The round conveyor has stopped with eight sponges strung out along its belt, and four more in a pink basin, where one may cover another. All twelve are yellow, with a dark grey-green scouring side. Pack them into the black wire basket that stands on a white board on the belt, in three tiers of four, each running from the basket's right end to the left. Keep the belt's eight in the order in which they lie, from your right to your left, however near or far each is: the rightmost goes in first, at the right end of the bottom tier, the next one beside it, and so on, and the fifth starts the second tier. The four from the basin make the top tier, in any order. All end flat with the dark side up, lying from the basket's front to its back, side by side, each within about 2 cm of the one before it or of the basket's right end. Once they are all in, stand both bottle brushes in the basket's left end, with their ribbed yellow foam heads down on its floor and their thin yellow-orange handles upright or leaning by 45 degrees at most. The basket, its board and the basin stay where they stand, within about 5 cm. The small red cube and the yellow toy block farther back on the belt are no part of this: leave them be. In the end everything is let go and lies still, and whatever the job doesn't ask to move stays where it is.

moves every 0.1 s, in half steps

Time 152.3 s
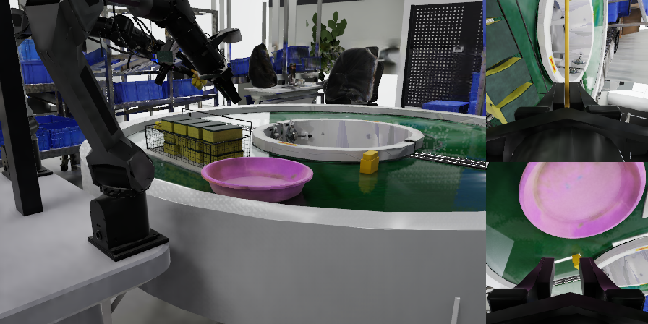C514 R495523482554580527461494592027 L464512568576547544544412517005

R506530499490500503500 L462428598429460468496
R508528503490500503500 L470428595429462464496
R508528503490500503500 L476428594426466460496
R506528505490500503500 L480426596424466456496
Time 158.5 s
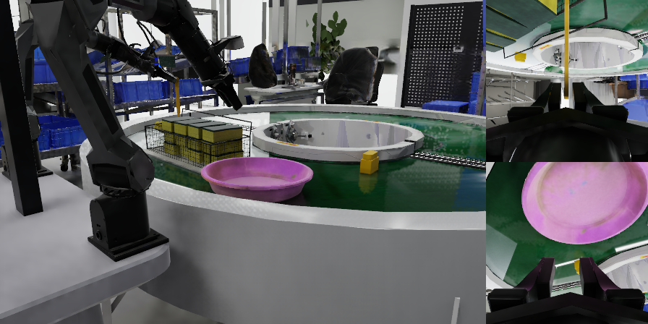C514 R496527482553581524462498592027 L444522611587550503496501600022

L500502498498502500523
L500498498500502500505
hold
hold
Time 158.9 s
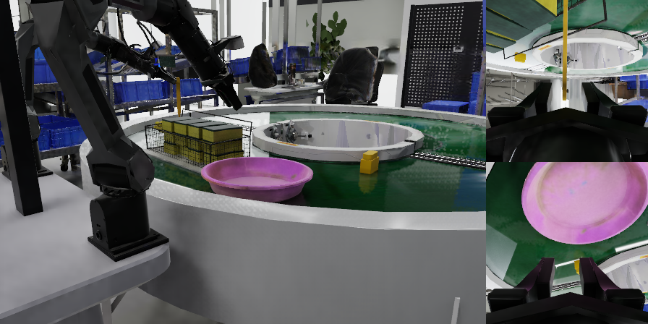C514 R496527482553581524462498592027 L444523611587550503496501600035

hold
L492494499
L484490499
L464484503502500502500
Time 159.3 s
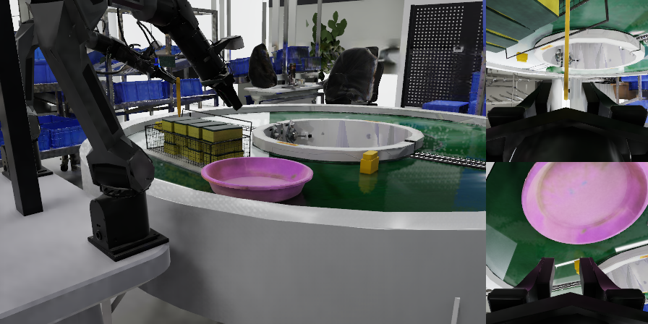C514 R496527482553581524462498592027 L443522611587550501497502600035

L446478505504500506500
L447508537516500527500
L458544568528500546500
L465578607539498563491
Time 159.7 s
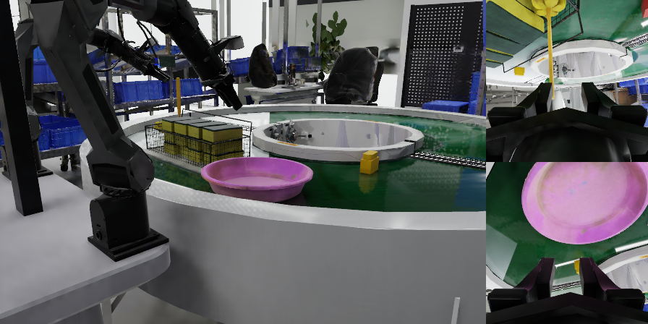C514 R496527482553581524462498592027 L435523618579561506499491600034

L463602632544494575491
L460608644551490578495
L458600648559490579500
L460586648567494579500
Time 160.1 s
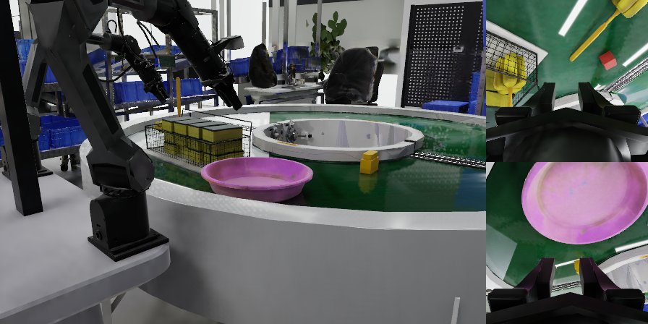C514 R496527482553581524462498592027 L429543638545586523509470595027

L467572651575498578500
L480556644581508575500
L491542635583518575500
L510526616580530571500
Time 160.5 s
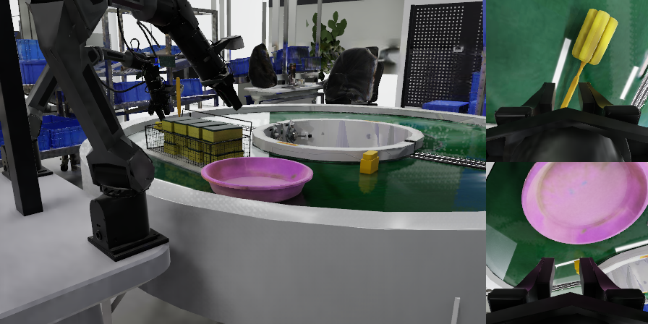C514 R496527482553581524462498592027 L425561656509587548533452581027

L527512600578536568500
L533490580565534551500
L533472563553530536500
L524452546540522519500
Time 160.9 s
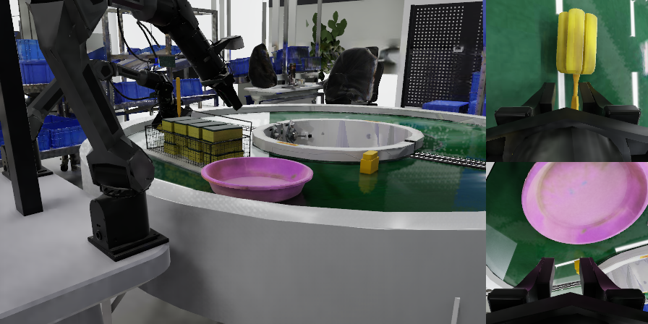C514 R496527482553581524462498592027 L428571664495576565558449564027

L517440535533516507500
L514434529528512502500
L514434525524512502500
L512438523524512502500
